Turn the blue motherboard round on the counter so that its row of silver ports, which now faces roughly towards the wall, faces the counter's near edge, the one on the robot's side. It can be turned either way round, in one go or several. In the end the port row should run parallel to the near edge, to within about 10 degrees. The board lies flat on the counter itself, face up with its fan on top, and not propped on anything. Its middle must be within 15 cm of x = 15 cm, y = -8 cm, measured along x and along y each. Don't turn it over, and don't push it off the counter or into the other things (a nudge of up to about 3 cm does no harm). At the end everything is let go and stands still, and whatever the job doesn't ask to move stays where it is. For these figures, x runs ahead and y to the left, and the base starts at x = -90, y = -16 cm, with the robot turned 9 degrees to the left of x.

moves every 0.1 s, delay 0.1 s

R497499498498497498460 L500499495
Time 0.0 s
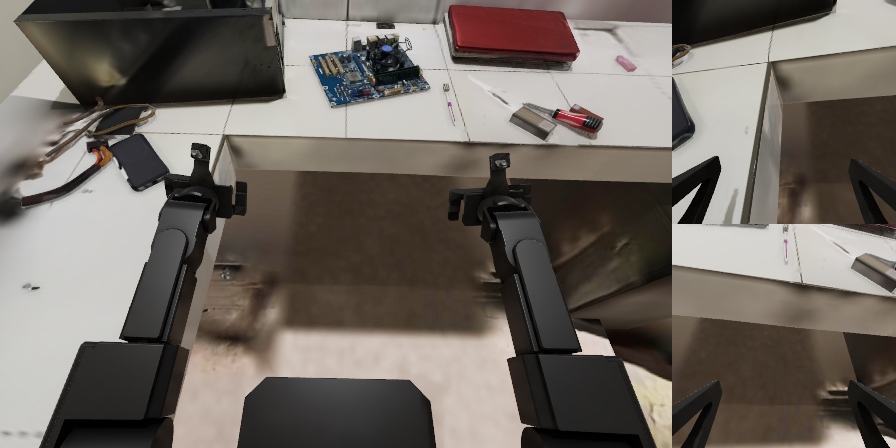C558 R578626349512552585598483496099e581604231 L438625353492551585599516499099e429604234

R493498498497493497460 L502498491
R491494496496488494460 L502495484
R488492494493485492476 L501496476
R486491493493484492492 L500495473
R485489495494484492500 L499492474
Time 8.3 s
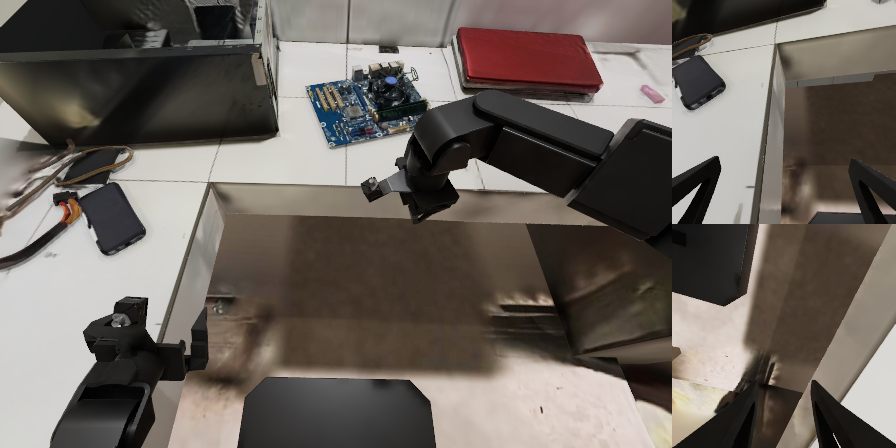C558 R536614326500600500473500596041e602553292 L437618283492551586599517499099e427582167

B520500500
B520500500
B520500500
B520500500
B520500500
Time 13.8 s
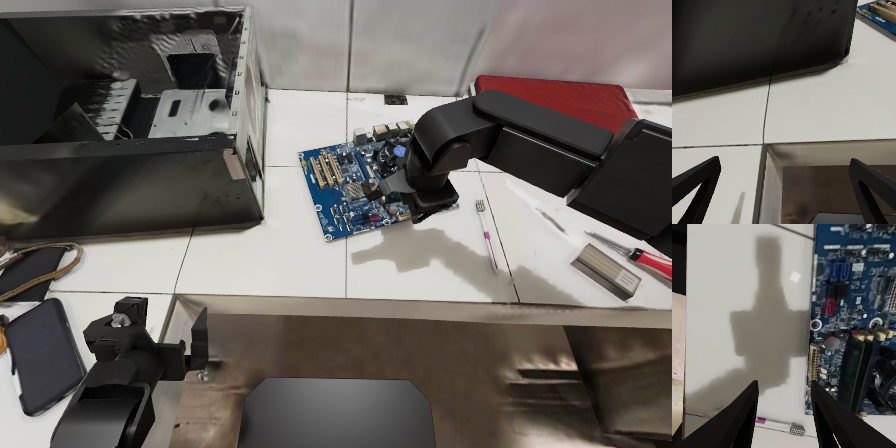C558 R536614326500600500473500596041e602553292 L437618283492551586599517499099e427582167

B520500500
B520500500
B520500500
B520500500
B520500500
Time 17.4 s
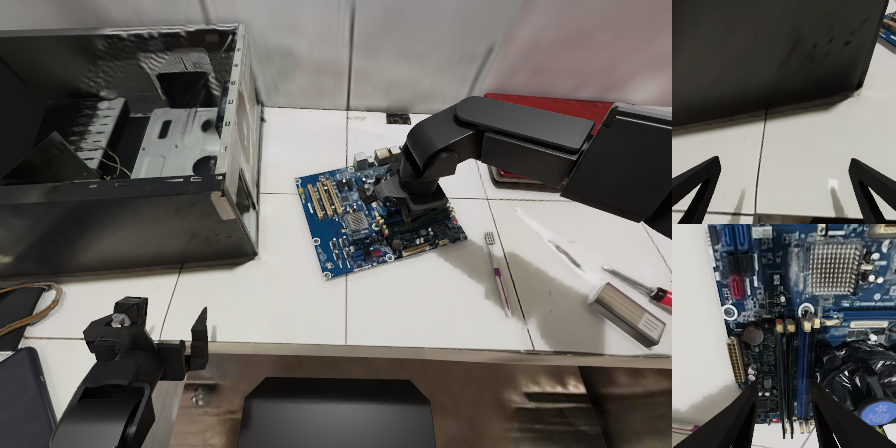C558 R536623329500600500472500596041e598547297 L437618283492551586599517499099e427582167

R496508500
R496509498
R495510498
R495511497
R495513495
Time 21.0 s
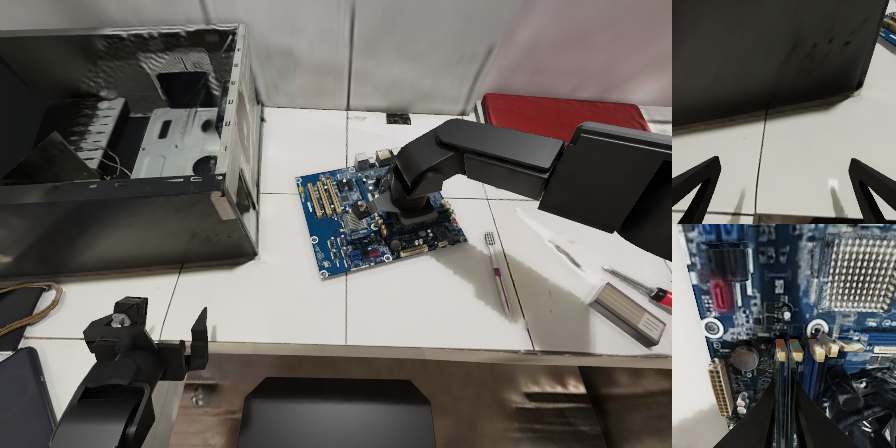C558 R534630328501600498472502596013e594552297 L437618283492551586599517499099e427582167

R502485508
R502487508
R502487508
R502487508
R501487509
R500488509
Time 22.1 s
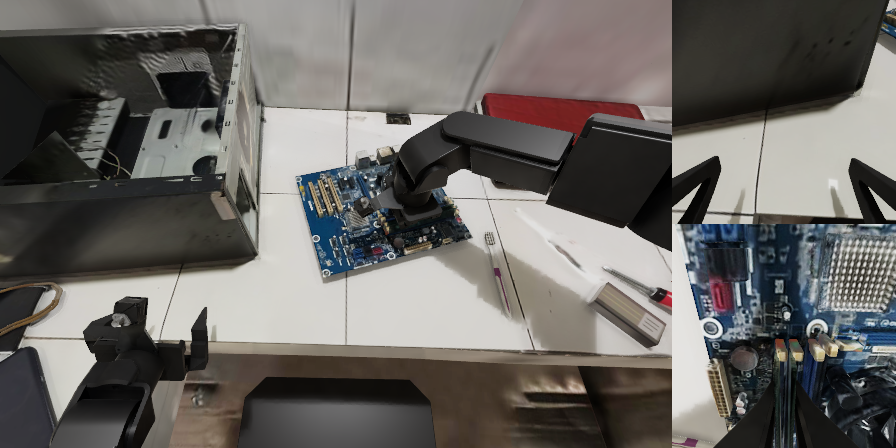C558 R535628328501600499470502595013e595549297 L437618283492551586599517499099e427582167

R499497502
R500498502
hold
hold
hold
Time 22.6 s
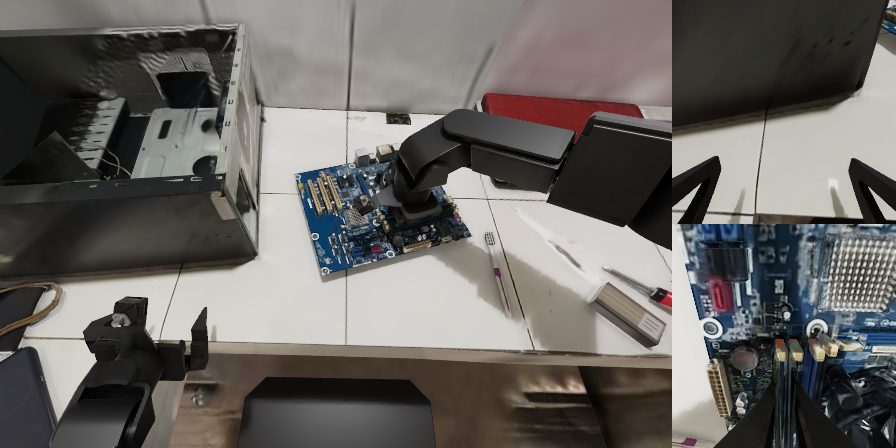C558 R535627329501600499470501595013e595549297 L437618283492551586599517499099e427582167

R502500501500497500490
R503500503500494500490
R507501506500489500490
R510501509500486499490
R510501511501485499490
R508501512501483499490
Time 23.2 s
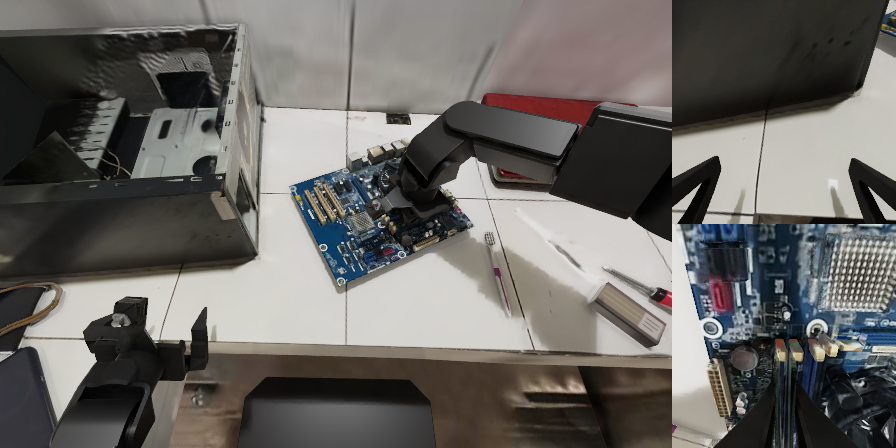C558 R540627331501600499449501586013e595546299 L437618283492551586599517499099e427582167

R503499511500483500490
R499499511500482500490
R498498511500481500490e486474515
R500499509500479499490e484466517
R502499507501478498490
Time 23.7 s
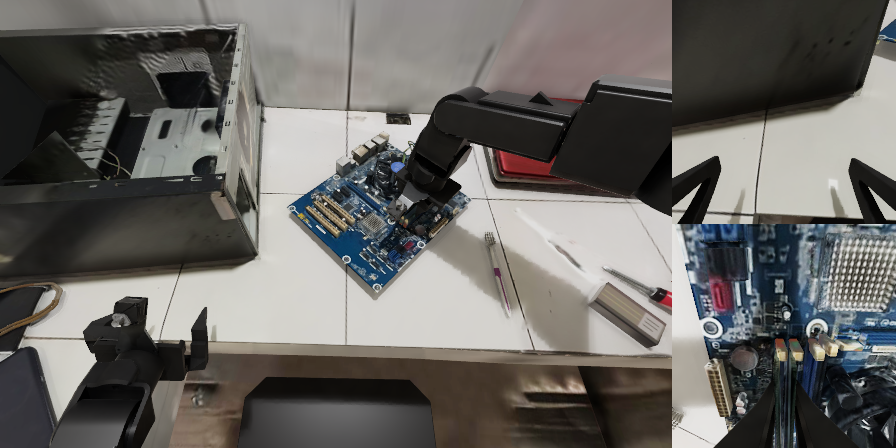C558 R543626336499600498424500565013e591539303 L437618283492551586599517499099e427582167

R501502506501479498490
R502504506500479498490
R501504507500479498490
R501502509500480497490
R501502511500480497490
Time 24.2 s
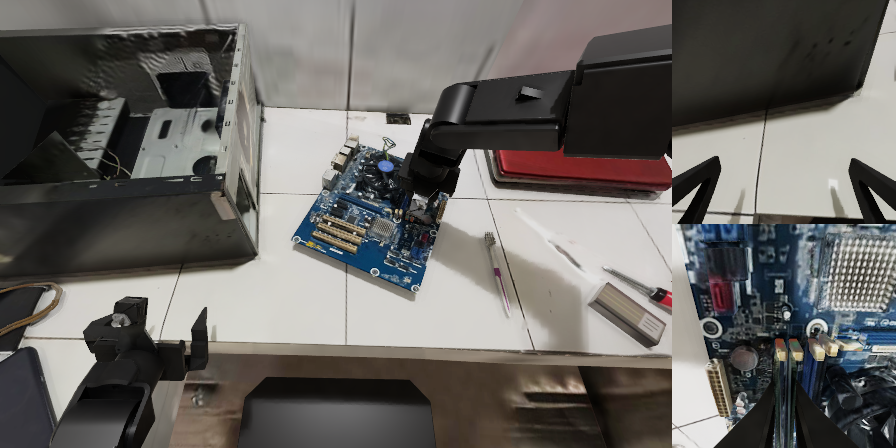C558 R543626341499600499406500533013e585527307 L437618283492551586599517499099e427582167

R500502513501480498490
R501502513501481498490
R503502515501482497490e494503501
R504502517502482497490e497507500
R497506514501484501490
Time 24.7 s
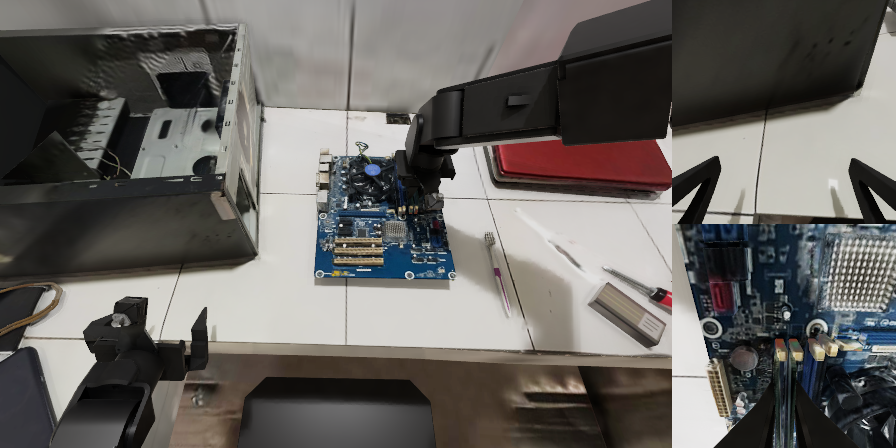C558 R541625347500600501400500494013e580523310 L437618283492551586599517499099e427582167

R498508509499483499490
R499509509499483497490
R498505514501483497490e495513500
R497502517502482498490e498515499
R492507512499485502490
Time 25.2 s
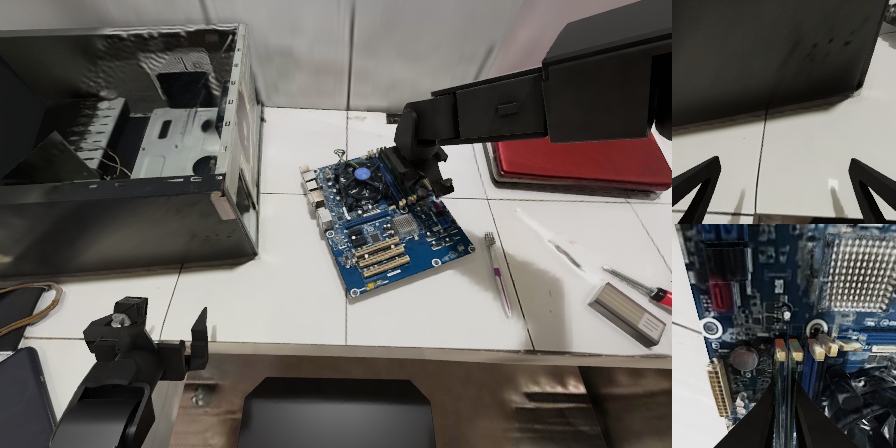C558 R537624353499600501409500458013e577524310 L437618283492551586599517499099e427582167

R496510508499484499490
R496511508500484497490e490516501
R493511507500482497490e491518500
R489512504498484501490
R487510504499483500490
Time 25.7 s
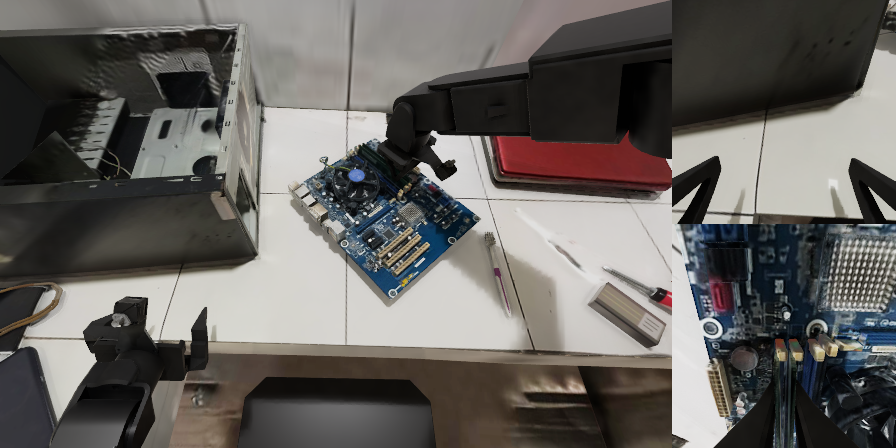C558 R534625356500600499430499429013e574528311 L437618283492551586599517499099e427582167

R488508505500483499490
R491509504500483498490e484513501
R493508505500483497490e485514500
R490512503499485500490
R488514500499483499490
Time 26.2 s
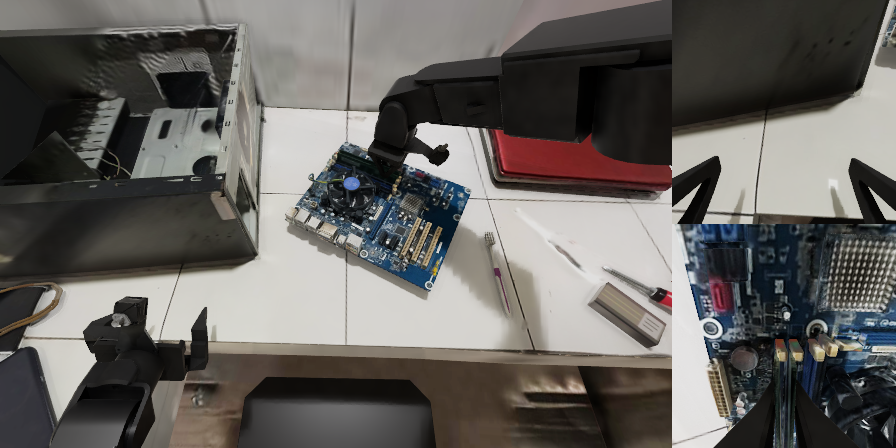C558 R528624359500600500459500409013e567530312 L437618283492551586599517499099e427582167

R486516498499483498490
R489518497499484498490
R497516498499491497490e486516498
R501516497499494497490e491516498
R497516496498494501490
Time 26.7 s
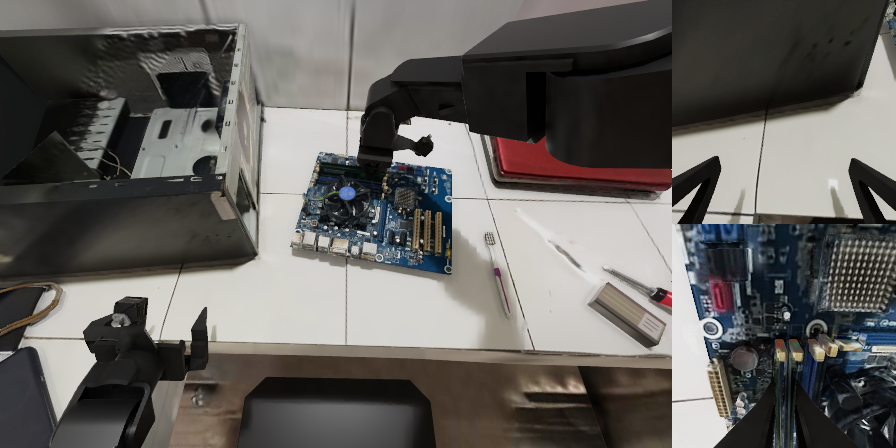C558 R522627360500600501485501401013e558532312 L437618283492551586599517499099e427582167

R498515496499494499490
R496515496500494497490
R496516493499493498490
R499516493498495498490
R502516494498497497490
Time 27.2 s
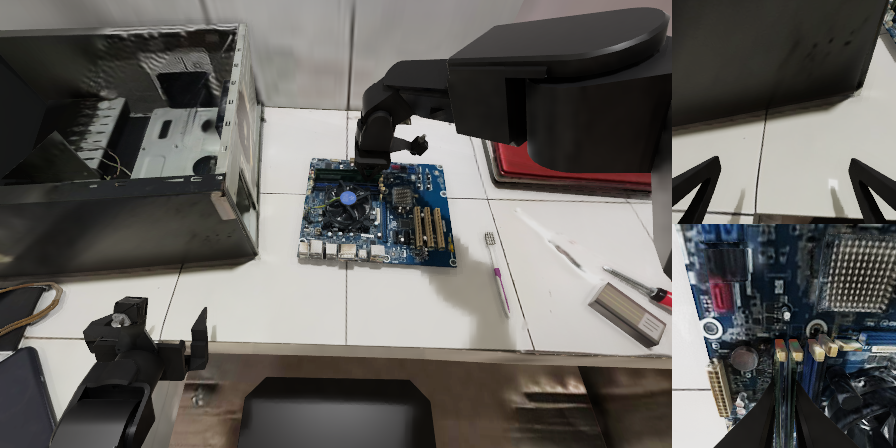C558 R519629359499600501498501400013e554534312 L437618283492551586599517499099e427582167

R503515496499498497490
R503514496
R503512495
R503512494
R503512494
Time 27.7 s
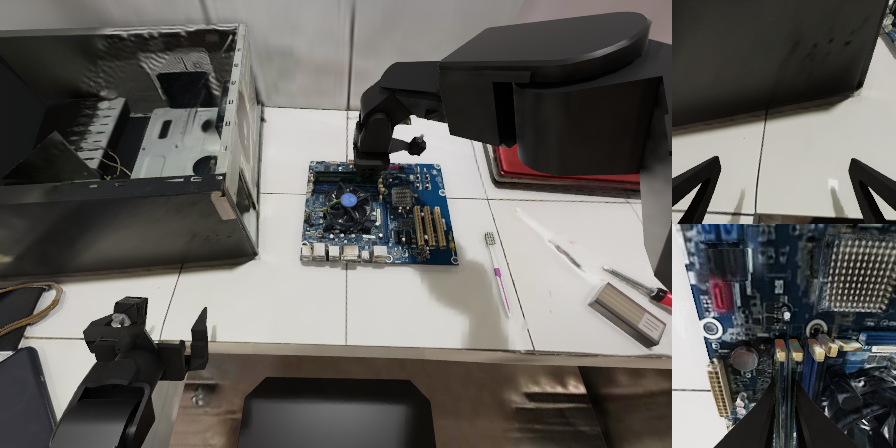C558 R519629360500600501500501400013e552534312 L437618283492551586599517499099e427582167

R503512494
R502510495
R501508495
R499505496
R500504497
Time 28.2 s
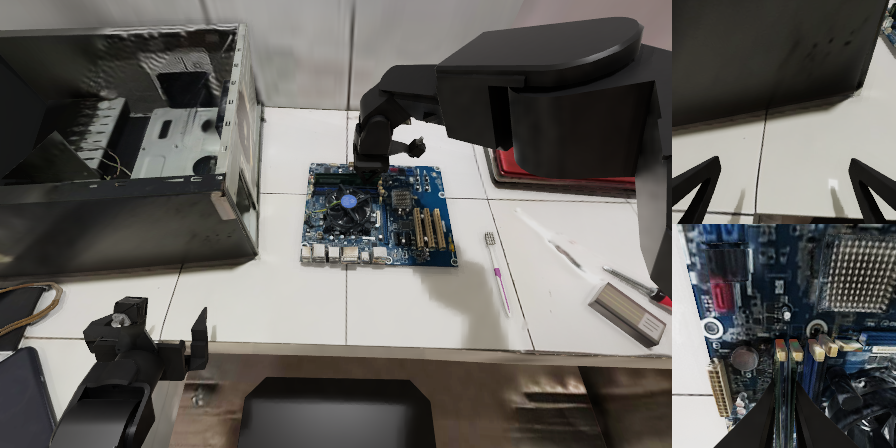C558 R519631359500600500499500400013e551535312 L437618283492551586599517499099e427582167

R500504497
R500504497500500500528
R500503498500500500528
R501502497499500500523
R501502498499500500505
R501502499
R501502500
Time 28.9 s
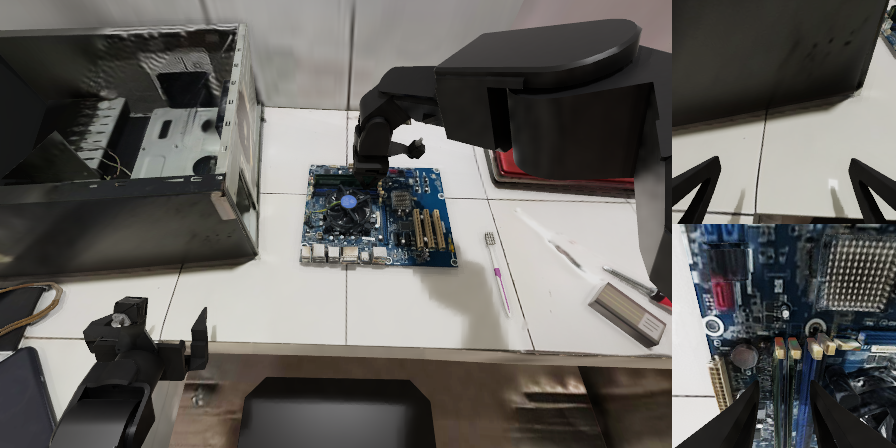C558 R519631359500600500499500400039e551535312 L437618283492551586599517499099e427582167

R502500500
R502491501
R502483501
R500467502
R503452508
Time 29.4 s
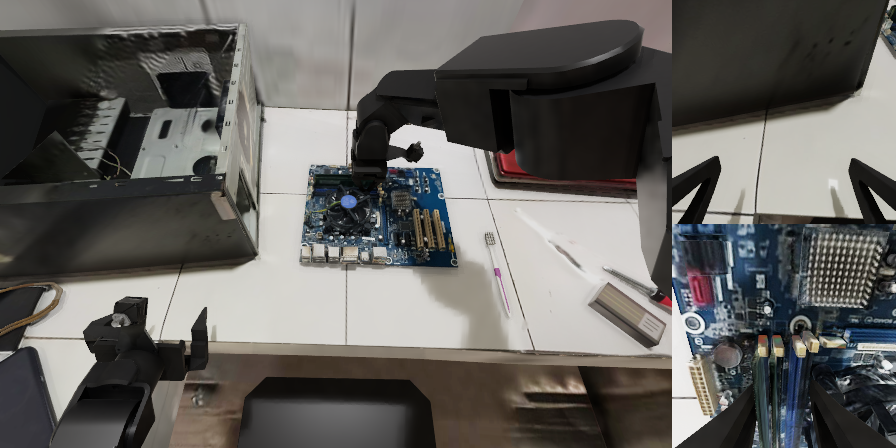C558 R519630356502600498499498400039e554533312 L437618283492551586599517499099e427582167

R501443510503500502500
R498446506502499502500e526469502
R497467502e517483501
R496485502501500503500
R499493502
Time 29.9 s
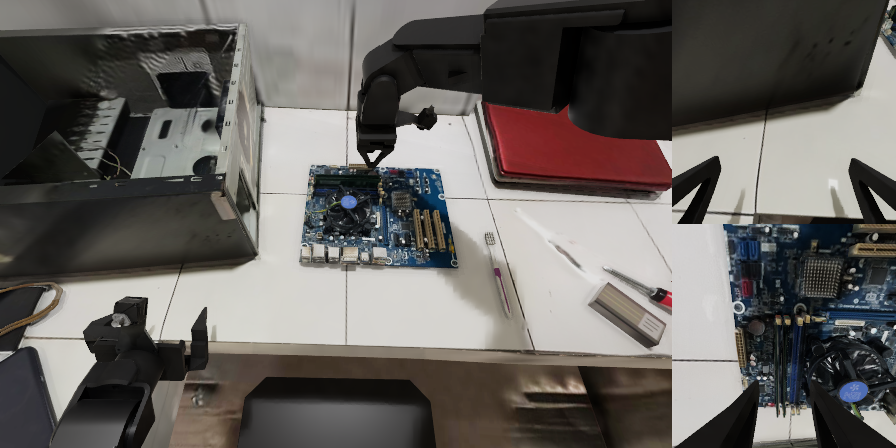C558 R519613358502600499500499400039e562524313 L437618283492551586599517499099e427582167

R500494502
R502493504
R502493504
R501494504
R500494504
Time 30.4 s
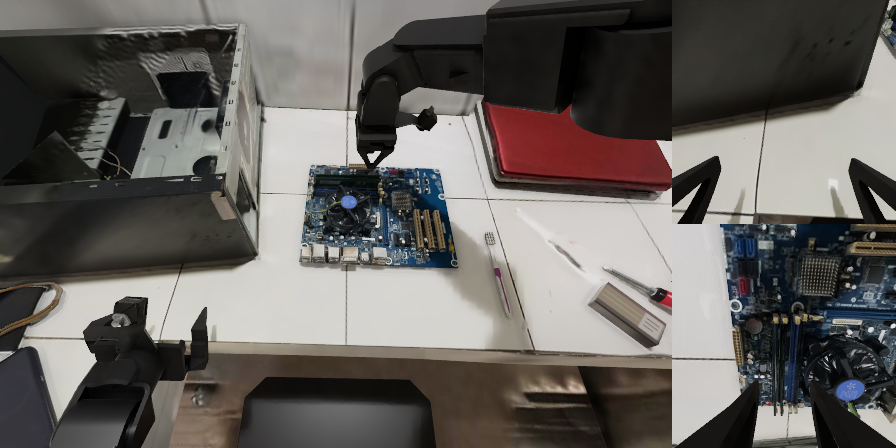C558 R519612358501600499500499400039e563524313 L437618283492551586599517499099e427582167

R499496503
R500498501
hold
hold
hold
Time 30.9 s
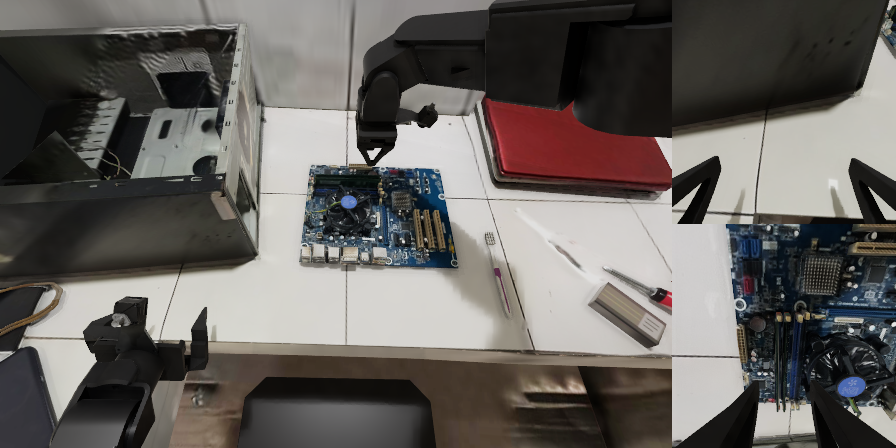C558 R519611358501600500500500400039e563523313 L437618283492551586599517499099e427582167

hold
hold
hold
hold
hold
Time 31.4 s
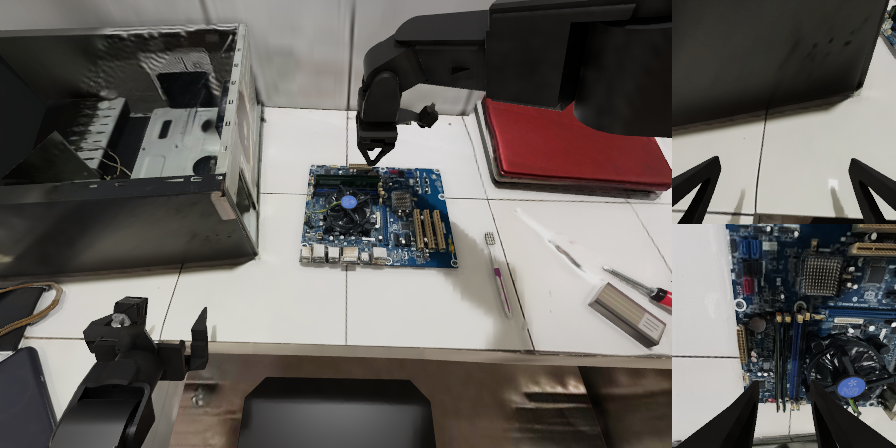C558 R519611358501600500500500400039e563523313 L437618283492551586599517499099e427582167

hold
hold
hold
hold
hold
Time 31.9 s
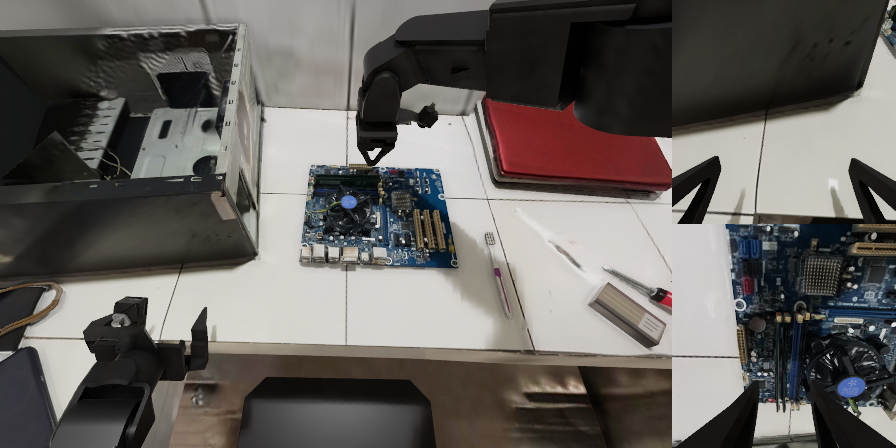C558 R519611358501600500500500400039e563523313 L437618283492551586599517499099e427582167

done
